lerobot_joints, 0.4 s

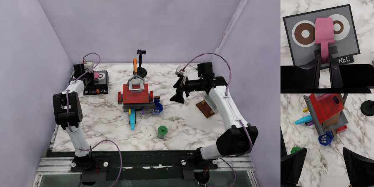R joints 5 83 81 -54 -52 -49, 319 -158 257, 27 82 -51, 95 -32 -2, 87. L joints 8 115 82 -8 13 7, 526 350 94, 75 -11 -65, -11 -99 4, 16. Camera -158 45 954, 56 -2 -83, -2 -100 2
{"right_j1.pos": 4.6, "right_j2.pos": 83.5, "right_j3.pos": 81.4, "right_j4.pos": -54.1, "right_j5.pos": -52.4, "right_j6.pos": -48.9, "right_grip.pos": 99, "left_j1.pos": 8.2, "left_j2.pos": 114.7, "left_j3.pos": 82.1, "left_j4.pos": -8.2, "left_j5.pos": 12.9, "left_j6.pos": 7.2, "left_grip.pos": 18}

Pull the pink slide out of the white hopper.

{"right_j1.pos": 4.5, "right_j2.pos": 82.4, "right_j3.pos": 80.4, "right_j4.pos": -51.8, "right_j5.pos": -54.7, "right_j6.pos": -48.6, "right_grip.pos": 100, "left_j1.pos": 7.6, "left_j2.pos": 115.7, "left_j3.pos": 80.4, "left_j4.pos": -2.4, "left_j5.pos": 9.2, "left_j6.pos": 5.9, "left_grip.pos": 0}
